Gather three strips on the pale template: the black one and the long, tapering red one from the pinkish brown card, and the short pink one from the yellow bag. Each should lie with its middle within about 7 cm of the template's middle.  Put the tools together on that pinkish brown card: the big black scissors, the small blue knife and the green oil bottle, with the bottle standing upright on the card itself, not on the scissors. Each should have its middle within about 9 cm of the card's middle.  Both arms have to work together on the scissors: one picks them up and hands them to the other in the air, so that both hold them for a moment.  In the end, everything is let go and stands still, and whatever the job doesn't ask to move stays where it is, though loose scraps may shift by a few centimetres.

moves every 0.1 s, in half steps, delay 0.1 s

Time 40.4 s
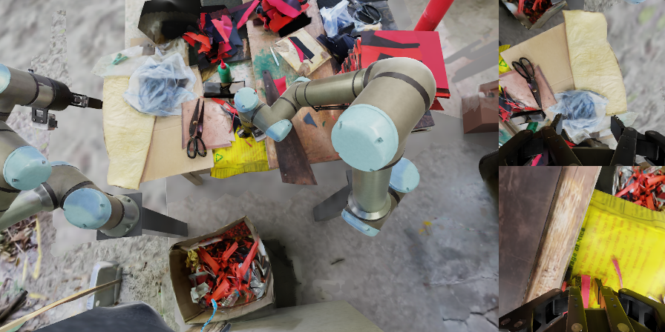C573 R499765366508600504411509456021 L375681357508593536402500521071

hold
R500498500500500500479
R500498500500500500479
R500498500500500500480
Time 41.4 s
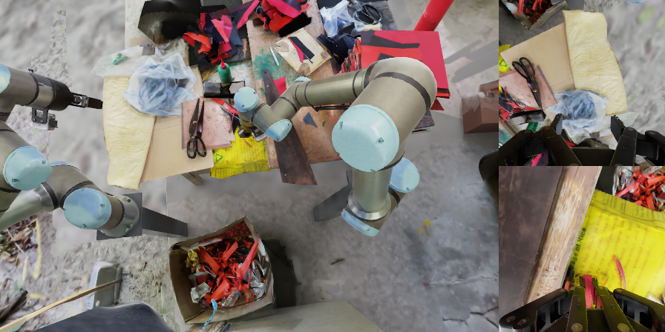C573 R499764366508600504411509456011 L375681357508593536402500521071

R491460480
R490414478
R493386486499498502490
R514380530497496503490
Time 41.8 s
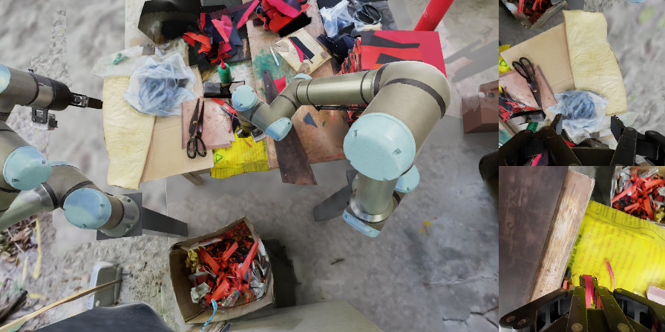C573 R498755363508600504411509455011 L375681357508593536402500521071

R533398567497492503490
R553442612497494503490
R558472624497494503490
R563498636497494503490
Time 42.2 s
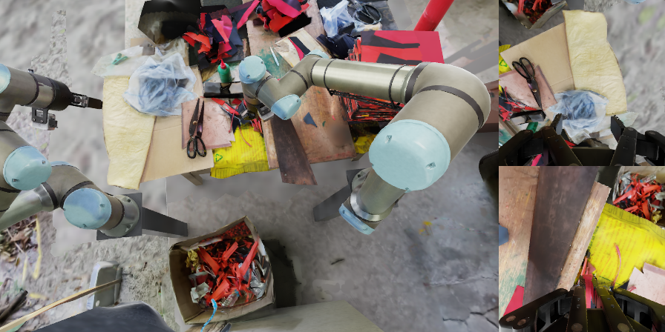C573 R504738376506600503413507452011 L375681357508593536402500521071

R563500633497494503490
R563502633497494503490
R565502635497494503490
R565502635497494503490
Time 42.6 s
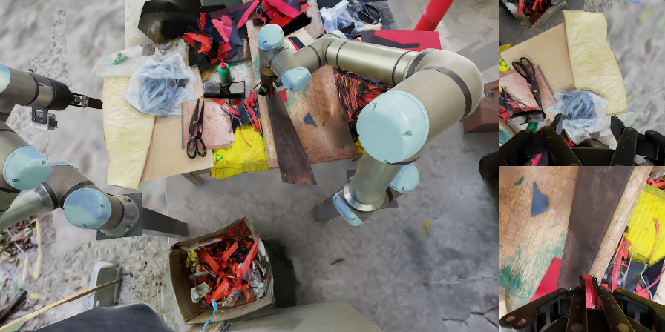C573 R515738400504600501414504449011 L375681357508593536402500521071

R565504635496494502490
R563502633496494502490
R565504635496494502490
R564506632
